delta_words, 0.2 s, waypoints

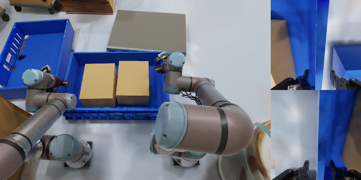R 179 863 621, 0 90 43, -100 0 0, 48. L -466 862 537, 0 90 44, -100 0 0, 49. Camera 1012, -2 87 49, 100 2 0

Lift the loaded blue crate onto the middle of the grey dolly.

R down 23 close 1 L left 1 down 24 away 1 tipaway 0 close 1
